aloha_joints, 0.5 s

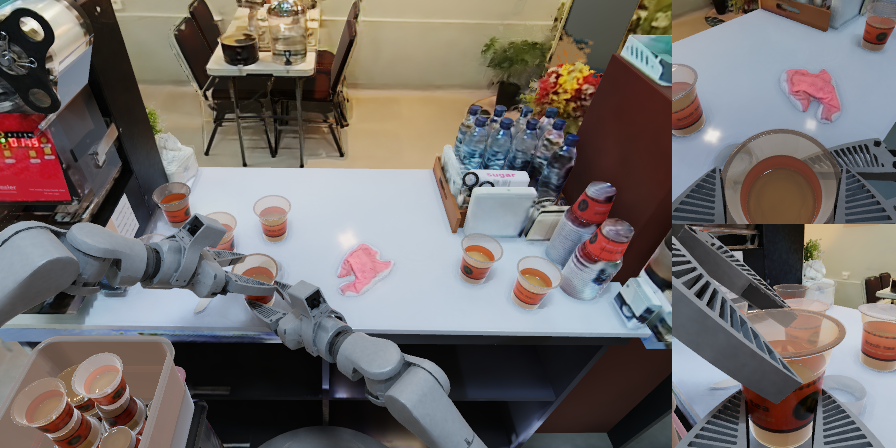R joints -72 -22 -32 -136 21 -49 -1, 500 130 74, 67 66 -32, 70 -71 0, 58. L joints 55 73 2 -131 -78 63 -11, 512 142 128, 49 -54 -68, -75 -67 -1, 98. Camera -41 -8 787, 73 -2 -68, -1 -100 2
[0.952, 1.280, 0.043, -2.284, -1.363, 1.104, -0.193, 0.82, -1.254, -0.390, -0.558, -2.371, 0.372, -0.855, -0.019, 0.48]

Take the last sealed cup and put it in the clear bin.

[0.952, 1.280, 0.043, -2.284, -1.363, 1.104, -0.192, 0.78, -1.257, -0.399, -0.555, -2.364, 0.373, -0.833, -0.006, 0.72]
